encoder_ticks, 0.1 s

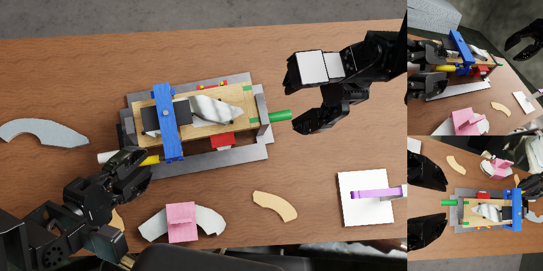R joints -133 -57 143 -119 -54 22 44, 384 -172 394, -6 42 -90, 99 13 0, 48. L joints 74 96 26 -149 5 21 12, 305 104 347, 56 -64 -52, -73 -10 -67, 15. Camera 163 0 1266, 20 -1 -98, -6 -100 0
532,1397,3676,689,1435,2293,2548,48,2887,3136,2344,353,2105,2283,2181,15

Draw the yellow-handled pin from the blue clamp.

532,1397,3676,689,1435,2293,2548,49,2881,3108,2337,358,2085,2269,2158,11
